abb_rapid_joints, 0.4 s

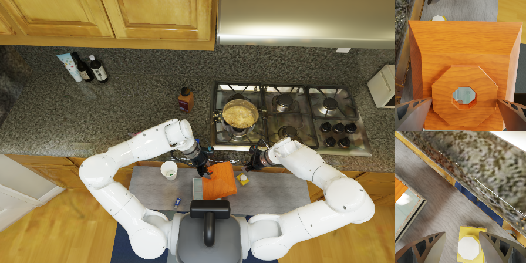R joints 70 -42 -91 -114 108 32 30, 361 -201 50, 11 45 -89, 62 -73 -30, 30. L joints -44 -49 32 -110 -87 49 -51, 294 -11 143, -19 -45 -87, -97 -6 24, 64. Camera -99 27 1172, 51 2 -86, 2 -100 -1
T_ROB_R: MoveAbsJ [69.8,-42.3,-91.2,-114.5,108.2,32.0,29.8], vmax, fine, tool0;
T_ROB_R: g_MoveTo 30.2;
T_ROB_L: MoveAbsJ [-43.6,-49.3,31.6,-109.7,-86.9,49.0,-51.1], vmax, fine, tool0;
T_ROB_L: g_MoveTo 63.7;

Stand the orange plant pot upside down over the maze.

T_ROB_R: MoveAbsJ [63.6,-55.2,-82.4,-118.0,122.9,38.4,12.8], vmax, fine, tool0;
T_ROB_R: g_MoveTo 29.9;
T_ROB_L: MoveAbsJ [-52.2,-62.1,33.3,-115.2,-95.5,55.3,-39.5], vmax, fine, tool0;
T_ROB_L: g_MoveTo 22.3;
